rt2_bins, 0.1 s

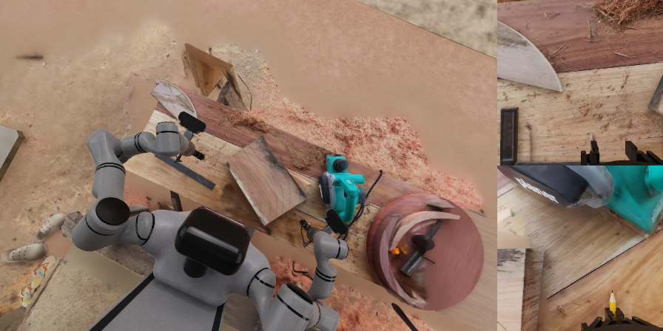R 145 -338 23, -1 0 -100, -50 -87 1, 6. L 238 217 116, 0 0 -100, -11 -99 0, 42. Camera 213 -33 1004, 8 4 -100, 42 -91 0

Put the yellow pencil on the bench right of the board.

0 128 128 127 128 128 128 255 129 129 129 129 127 127 82
